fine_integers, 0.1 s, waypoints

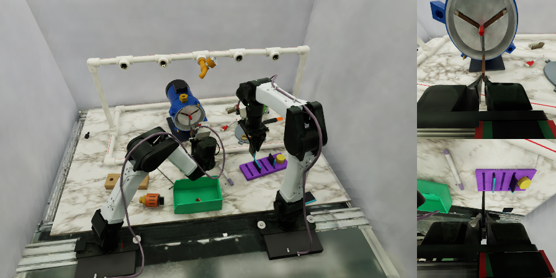R 247 -241 166, -1 -1 -100, 24 -97 1, 6. L 399 -19 84, 98 19 -3, 19 -98 -7, 6. Camera -425 22 886, 71 -9 -70, -12 -99 0
24704,-24064,16565,31133,3724,-101,573,39943,-1869,8381,-21329,-1328,-20469,566

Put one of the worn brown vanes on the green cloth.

24704,-24065,16566,31132,3875,78,0,35465,-1977,10688,-22147,-1063,-20457,0
